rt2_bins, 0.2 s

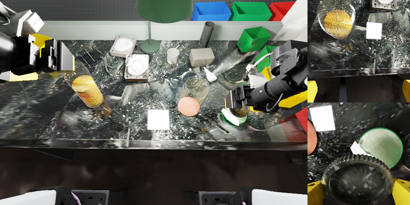R 294 -296 115, 17 11 -98, -6 -99 -12, 73. L 282 240 303, 34 -19 -92, 5 -98 21, 94. Camera 56 -4 559, 49 1 -87, 1 -100 -1

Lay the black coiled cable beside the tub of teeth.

0 124 142 141 144 115 131 169 128 115 125 113 140 130 0
